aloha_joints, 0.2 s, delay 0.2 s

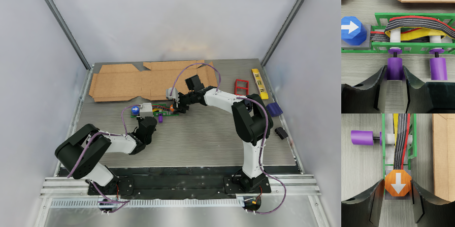R joints 29 117 80 -16 -39 -53, 385 11 54, 9 78 -62, 99 1 16, 38. L joints -42 91 25 34 -40 -20, 323 152 37, 91 4 -42, 4 -100 -1, 22. Camera -112 24 853, 50 1 -87, -1 -100 -2
[-0.734, 1.584, 0.441, 0.589, -0.691, -0.349, 0.23, 0.509, 2.047, 1.399, -0.280, -0.678, -0.916, 0.41]

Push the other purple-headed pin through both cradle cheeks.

[-0.732, 1.584, 0.440, 0.593, -0.686, -0.349, 0.00, 0.520, 2.058, 1.412, -0.276, -0.687, -0.927, 0.00]
